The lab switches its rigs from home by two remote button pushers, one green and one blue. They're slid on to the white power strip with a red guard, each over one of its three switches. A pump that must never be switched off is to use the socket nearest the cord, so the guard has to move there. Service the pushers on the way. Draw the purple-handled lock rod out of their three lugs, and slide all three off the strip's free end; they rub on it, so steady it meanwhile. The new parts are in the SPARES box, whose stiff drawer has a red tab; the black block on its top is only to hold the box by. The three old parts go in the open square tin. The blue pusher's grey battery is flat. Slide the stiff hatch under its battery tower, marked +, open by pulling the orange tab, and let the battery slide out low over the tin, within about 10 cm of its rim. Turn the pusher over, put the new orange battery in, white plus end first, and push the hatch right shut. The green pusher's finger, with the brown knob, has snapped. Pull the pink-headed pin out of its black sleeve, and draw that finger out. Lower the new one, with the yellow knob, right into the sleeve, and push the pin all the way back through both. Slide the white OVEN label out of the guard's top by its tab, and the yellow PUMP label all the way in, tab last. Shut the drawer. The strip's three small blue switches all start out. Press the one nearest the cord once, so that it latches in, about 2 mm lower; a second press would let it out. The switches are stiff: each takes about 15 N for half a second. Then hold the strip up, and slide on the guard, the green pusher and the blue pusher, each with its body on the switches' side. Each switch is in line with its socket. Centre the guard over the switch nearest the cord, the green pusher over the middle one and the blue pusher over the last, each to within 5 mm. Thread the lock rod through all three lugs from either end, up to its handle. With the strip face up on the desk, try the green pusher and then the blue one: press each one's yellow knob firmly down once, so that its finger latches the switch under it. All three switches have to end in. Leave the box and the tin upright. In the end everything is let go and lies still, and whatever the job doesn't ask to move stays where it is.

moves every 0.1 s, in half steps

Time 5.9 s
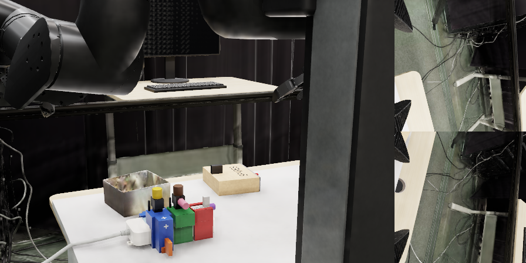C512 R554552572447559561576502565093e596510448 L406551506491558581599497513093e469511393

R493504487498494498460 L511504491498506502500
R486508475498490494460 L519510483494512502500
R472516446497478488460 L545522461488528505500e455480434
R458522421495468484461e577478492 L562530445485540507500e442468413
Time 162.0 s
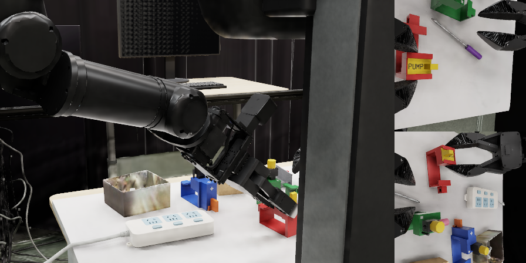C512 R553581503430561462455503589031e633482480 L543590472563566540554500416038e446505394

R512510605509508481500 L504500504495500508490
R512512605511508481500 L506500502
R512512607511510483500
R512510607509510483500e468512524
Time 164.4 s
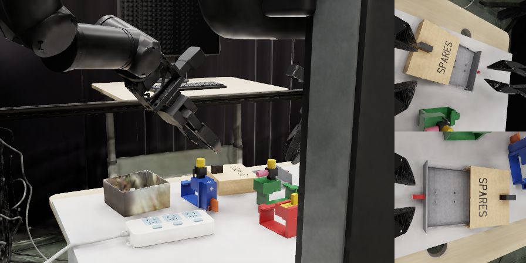C512 R558589555452586485471500596031e614486497 L508574529558572538555500416043e443499429

R508498503 L469534566
R508498503 L475540544
R508498503 L487534519
R508498503 L496524504
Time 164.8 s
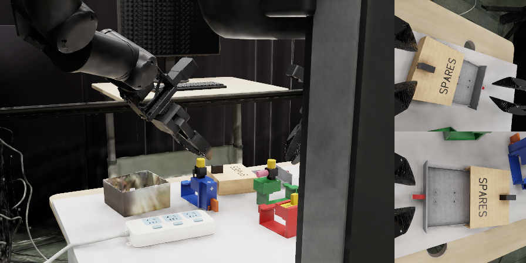C512 R558589555452586485471500596031e614486497 L504580537557573538556500417043e448498436

R508500503 L500512500
R504500502 L498506500
L500500500
hold
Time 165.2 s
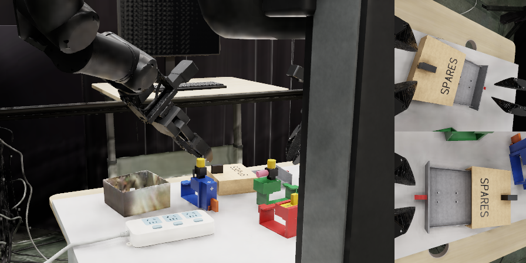C512 R559589555452586485471500596031e614486497 L504581537557573538556500417043e449498436

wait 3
R498502502 L502506502
R496508500 L504510502
R490518497 L512516507
R486526497 L517522511498500502500
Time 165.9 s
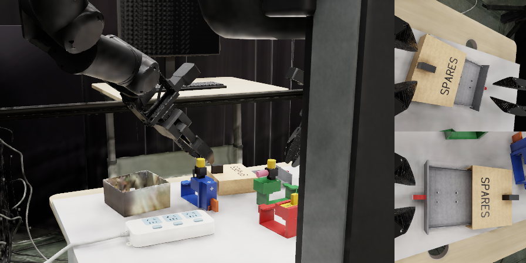C512 R557591554452586485471501596031e612487497 L505584538557573538555500417043e451498438

R482530499 L521526512
R484530499 L521526514
R488522499 L515524511
R492516499 L511518509
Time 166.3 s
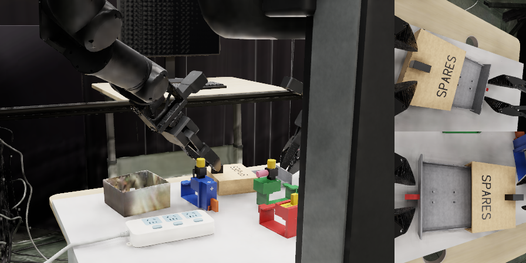C512 R555596554452586485471501596031e606489498 L509588540557574537555500417043e457498442

R494510502 L506510506
R496506500 L502506502
R500502502502502498469 L500502502500498500460e492494505
R500500502502502498469 L500500502502500500460e492494505
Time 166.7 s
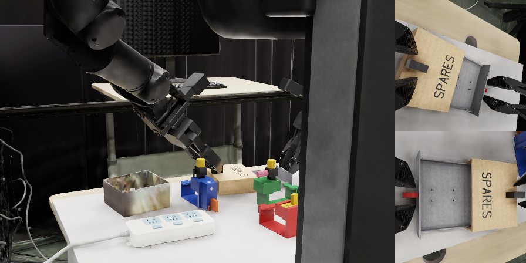C512 R554597554452587486472500596015e605489499 L510589541557573538556499417024e458497444

R500500498500500500478 L496502500502502502468
R502502498500500500494 L498502500500500500485
R502502500500500500493 L498502500500500500485
R502500500500500500493 L496502500500500500485
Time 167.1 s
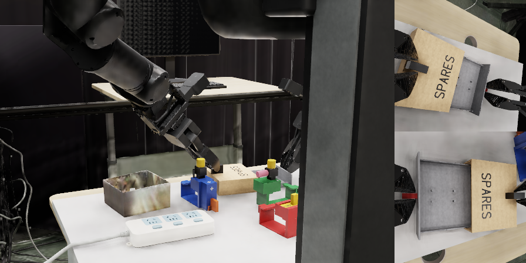C512 R554597554452587486472500596008e605489498 L510589541557573538555500417016e457497444

hold
hold
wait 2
R496502498
R492502497
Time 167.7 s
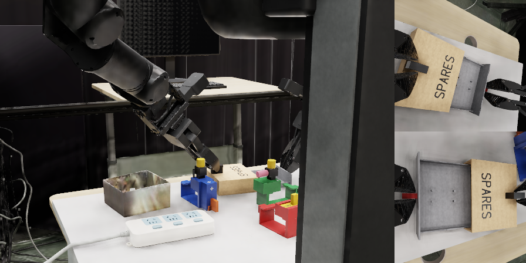C512 R553597554452587486472500596008e605489498 L510589541557573538555500417016e457497444

R478502494
R467500489
R453500486
R447502484
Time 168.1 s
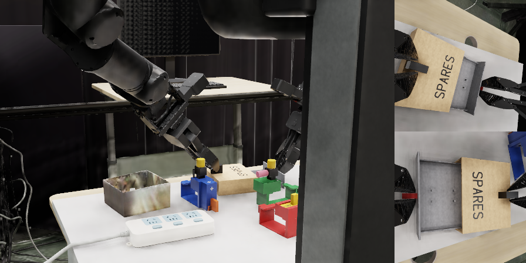C512 R548597552453587486473501596008e605490497 L510589541557573538555500417016e457496444

R445502484
R445500484
R451500484
R455502487
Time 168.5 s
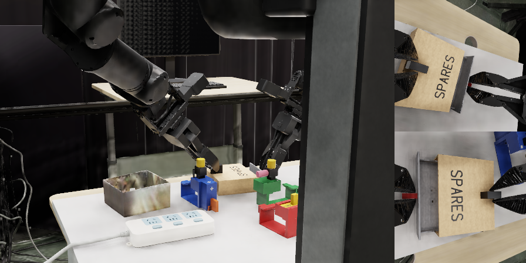C512 R539597550453587486472501596008e603492496 L510589541557573538555500417016e457496444

R465502489
R471502490
R480502494
R486502495
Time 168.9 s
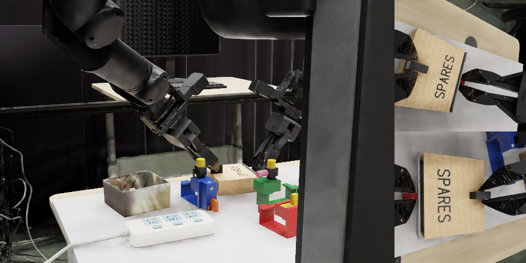C512 R534597548452587486472501596008e602492496 L510589541557573538555500417016e457496444

R492502497
R494502498
R494502498
R494502498
R494502498
R494502498
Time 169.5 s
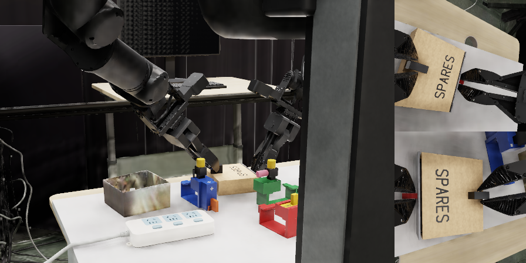C512 R534597548452587486472500596008e602492496 L510589541557573538555500417016e457496444

hold
hold
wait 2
R500500500500500500523 L500500500500500500519
R500500500500500500523 L502500500500500500519
